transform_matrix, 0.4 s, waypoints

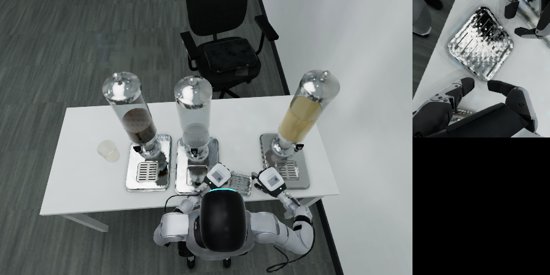R 246 -186 44, 27 41 -87, 78 43 44, 19, tips 11 114 167, 7 154 174, -1 112 104, -22 117 102, -41 127 102. L 266 -66 26, 12 -47 -88, 65 -63 42, 19, tips 13 114 161, 20 156 174, 17 112 102, 38 117 97, 57 126 94. Camera -125 38 1145, 48 0 -87, -1 -100 0
right matrix: -0.559 0.785 0.267 0.246 0.804 0.435 0.405 -0.186 0.202 0.442 -0.874 0.044; gripper: 0.019; thumb: 0.011 0.114 0.167; index: 0.007 0.154 0.174; middle: -0.001 0.112 0.104; ring: -0.022 0.117 0.102; little: -0.041 0.127 0.102
left matrix: 0.753 0.648 0.115 0.266 0.617 -0.634 -0.465 -0.066 -0.228 0.421 -0.878 0.026; gripper: 0.019; thumb: 0.013 0.114 0.161; index: 0.020 0.156 0.174; middle: 0.017 0.112 0.102; ring: 0.038 0.117 0.097; little: 0.057 0.126 0.094

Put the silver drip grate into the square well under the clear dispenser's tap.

right matrix: -0.562 0.784 0.266 0.245 0.803 0.438 0.405 -0.183 0.201 0.441 -0.875 0.030; gripper: 0.016
left matrix: 0.789 0.602 0.122 0.271 0.580 -0.664 -0.473 -0.075 -0.204 0.444 -0.873 0.025; gripper: 0.016
